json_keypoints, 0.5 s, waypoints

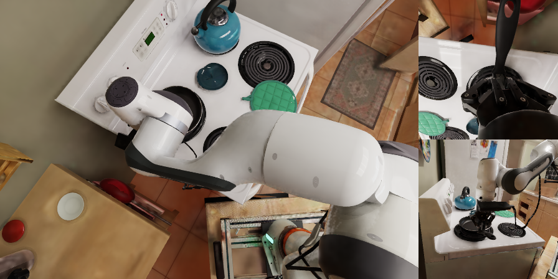R 411 457 60, 0 0 -100, 45 89 1, 19. Camera 225 300 749, 22 -2 -97, -6 -100 1
{"arm": {"points": [410.4, 456.1, 180.3, 401.8, 439.1, 60.2, 419.4, 474.2, 60.4]}}

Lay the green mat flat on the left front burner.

{"arm": {"points": [414.9, 447.0, 222.2, 399.9, 418.9, 102.2, 429.0, 475.6, 102.2]}}
